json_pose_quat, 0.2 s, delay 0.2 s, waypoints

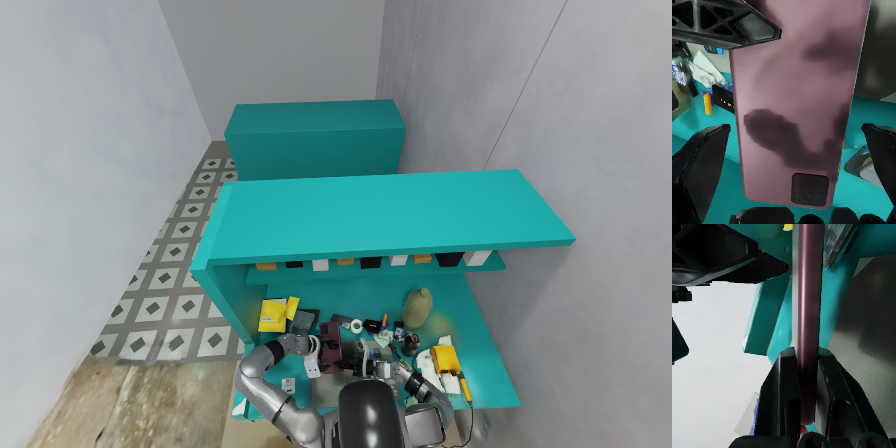R 215 50 95, 24 93 -28, 29 -34 -89, 9. L 262 84 125, 20 -46 -87, 9 89 -45, 80. Camera -60 63 1131, 67 -4 -74, -6 -100 -1
{"right": {"position": [0.215, 0.050, 0.095], "rotation": [0.572, -0.797, -0.051, -0.185], "gripper": 0.009}, "left": {"position": [0.262, 0.084, 0.125], "rotation": [0.110, 0.022, 0.966, -0.234], "gripper": 0.080}}

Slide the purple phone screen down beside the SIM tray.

{"right": {"position": [0.216, 0.049, 0.094], "rotation": [0.573, -0.797, -0.050, -0.185], "gripper": 0.000}, "left": {"position": [0.268, 0.080, 0.119], "rotation": [0.114, 0.030, 0.965, -0.233], "gripper": 0.081}}
